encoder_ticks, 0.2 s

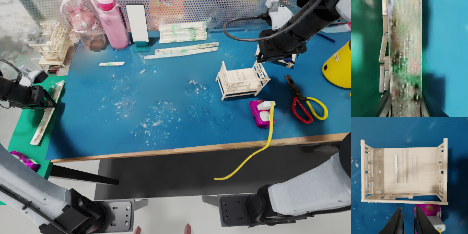R joints -7 101 97 -67 -4 -12, 394 -264 189, 32 4 -95, 11 -99 0, 13. L joints 37 128 97 -59 15 39, 365 453 17, 16 -20 -97, -6 -98 19, 28. Camera 51 4 543, 42 -2 -91, -4 -100 0
1970,3200,3151,1281,1999,1908,13,2470,3502,3156,1375,2216,2496,28

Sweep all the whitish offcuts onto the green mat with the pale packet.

1970,3200,3151,1281,1999,1908,12,2482,3515,3185,1369,2209,2503,0
